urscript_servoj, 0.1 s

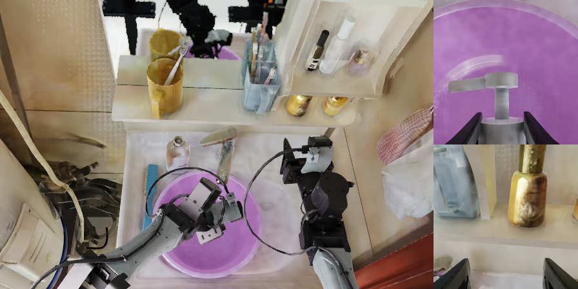R joints -2 74 51 17 -7 -1, 437 -242 305, 99 10 -10, 10 -100 0, 57. L joints -40 107 72 -23 14 29, 326 -73 74, 25 -51 -82, -94 -33 -8, 31. Camera -8 28 1058, 50 -9 -86, -3 -100 9
servoj([-0.0290, 1.2917, 0.8956, 0.2961, -0.1234, -0.0171]) # right
rq_move(107) # right
servoj([-0.6913, 1.8653, 1.2505, -0.3976, 0.2392, 0.4997]) # left
rq_move(175) # left

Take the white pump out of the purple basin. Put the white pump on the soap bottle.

servoj([-0.0873, 1.1729, 0.9345, -0.0370, -0.4577, -0.0010]) # right
rq_move(121) # right
servoj([-0.6355, 1.6492, 0.9896, -0.1322, 0.3286, 0.6735]) # left
rq_move(205) # left
